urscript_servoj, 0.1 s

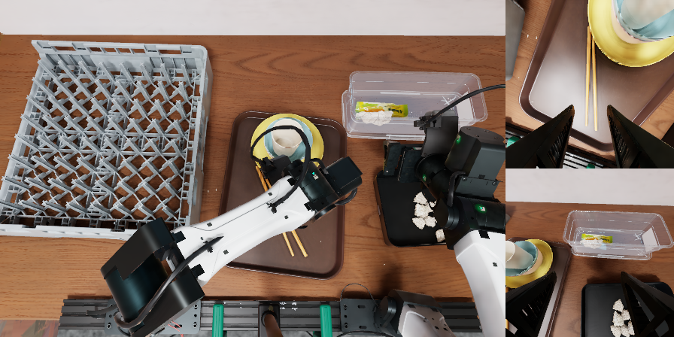R joints -7 63 42 -21 -7 -7, 330 -279 182, 75 2 -66, 3 -100 0, 90. L joints -58 108 83 -63 -12 -80, 225 -30 100, 19 10 -98, 39 -92 -2, 44. Camera 63 34 791, 34 1 -94, 0 -100 -1
servoj([-0.1278, 1.0945, 0.7387, -0.3685, -0.1295, -0.1245]) # right
rq_move(1) # right
servoj([-1.0084, 1.8913, 1.4415, -1.1075, -0.2033, -1.3902]) # left
rq_move(132) # left

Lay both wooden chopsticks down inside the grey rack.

rq_move(0) # right
servoj([-1.0061, 1.8857, 1.4245, -1.0980, -0.1862, -1.3869]) # left
rq_move(131) # left
